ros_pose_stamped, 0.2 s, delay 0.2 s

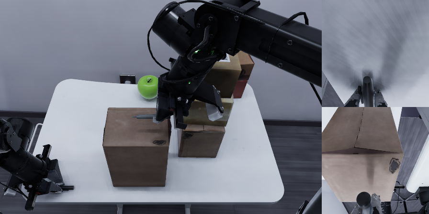R 224 -17 270, -1 37 -93, -100 1 1, 9. L 179 246 14, -2 -39 -92, 100 0 -2, 12. Camera -120 -4 698, 65 -3 -76, -2 -100 2
right_pose: {position: {x: 0.2238, y: -0.0174, z: 0.2701}, orientation: {x: -0.692, y: 0.697, z: 0.136, w: 0.129}}
right_gripper: {position: 0.0085}
left_pose: {position: {x: 0.1789, y: 0.2464, z: 0.0143}, orientation: {x: 0.692, y: 0.695, z: -0.146, w: 0.132}}
left_gripper: {position: 0.0118}

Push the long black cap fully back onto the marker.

right_pose: {position: {x: 0.2238, y: -0.0174, z: 0.2702}, orientation: {x: -0.692, y: 0.697, z: 0.137, w: 0.129}}
right_gripper: {position: 0.0000}
left_pose: {position: {x: 0.1775, y: 0.2453, z: 0.0270}, orientation: {x: 0.692, y: 0.695, z: -0.146, w: 0.133}}
left_gripper: {position: 0.0000}
